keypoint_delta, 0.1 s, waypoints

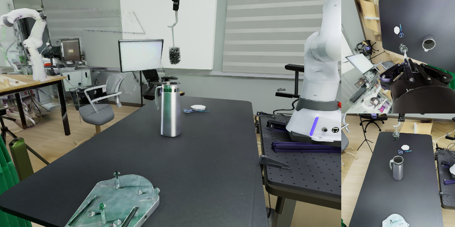R 23 -149 945, -7 87 49, -21 47 -86, 12. Camera 391, 0 32 95, 100 0 0

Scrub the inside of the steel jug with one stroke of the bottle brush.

R493515487509469533515466560
